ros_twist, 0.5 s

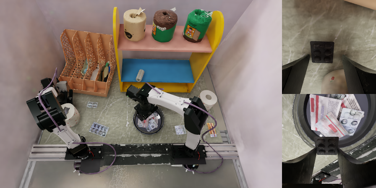R 194 -28 99, 12 -14 -98, -76 -66 0, 47. L 310 474 17, 41 2 -91, 6 -100 0, 73. Camera -175 24 944, 52 -5 -85, -2 -100 4

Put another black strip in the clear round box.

right_twist: {linear: {x: 0.001, y: 0.002, z: -0.050}, angular: {x: 0.01, y: 0.00, z: 0.00}}
right_gripper: {position: 0.036}
left_twist: {linear: {x: 0.002, y: 0.000, z: -0.002}, angular: {x: 0.00, y: -0.01, z: -0.01}}
left_gripper: {position: 0.054}
